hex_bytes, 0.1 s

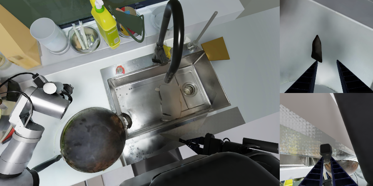R 241 712 -93, -62 78 12, -31 -10 -95, 17. L -377 667 151, -33 88 34, 70 -2 72, 47. Camera 937, 0 97 22, 100 0 0

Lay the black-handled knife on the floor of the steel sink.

7F17627C377A81275FFFF7E587B7A17B0862870890
